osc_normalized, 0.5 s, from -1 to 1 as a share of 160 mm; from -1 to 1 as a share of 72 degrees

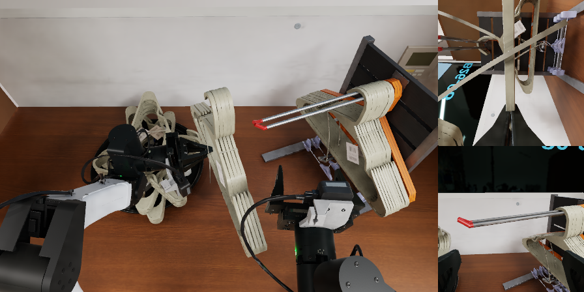R 244 -152 364, 99 -6 14, -6 -100 0, 95. L 383 32 239, 17 -98 1, -3 -1 -100, 4. Camera -7 -7 779, 60 2 -80, 1 -100 -1

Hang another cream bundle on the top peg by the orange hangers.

[0.000, 0.000, 0.000, 0.000, 0.000, 0.000, -1.00, -0.014, -0.075, -0.092, 0.006, -0.013, -0.005, 1.00]
